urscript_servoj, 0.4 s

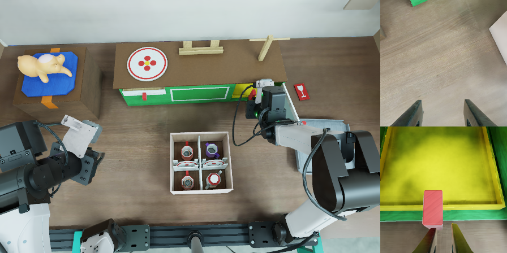R joints 5 106 45 18 5 3, 440 -224 46, 73 -2 -68, -2 -100 2, 9. L joints 19 57 62 -72 20 39, 212 262 231, 46 -20 -87, -40 -92 0, 34. Camera 68 28 791, 35 -1 -94, -3 -100 0
servoj([0.0889, 1.8494, 0.7857, 0.3196, 0.0916, 0.0556]) # right
rq_move(230) # right
servoj([0.3243, 0.9906, 1.0757, -1.2592, 0.3568, 0.6863]) # left
rq_move(163) # left

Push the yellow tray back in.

servoj([0.0879, 1.8645, 0.8365, 0.3120, 0.0651, 0.0433]) # right
rq_move(231) # right
rq_move(162) # left
